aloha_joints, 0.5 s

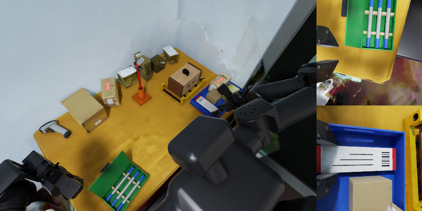R joints -53 -120 103 -126 -87 14 -6, 216 -518 27, 38 0 -92, 1 -100 0, 56. L joints -119 76 -117 -104 9 -48 -93, 335 350 220, -8 -2 -100, -25 97 0, 27. Camera 21 188 1002, 41 -38 -83, -68 -73 0
[-2.082, 1.329, -2.046, -1.812, 0.158, -0.833, -1.624, 0.25, -0.927, -2.098, 1.791, -2.205, -1.519, 0.246, -0.106, 0.52]

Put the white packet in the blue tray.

[-2.082, 1.329, -2.046, -1.812, 0.158, -0.833, -1.624, 0.25, -0.927, -2.096, 1.800, -2.202, -1.516, 0.243, -0.106, 0.14]
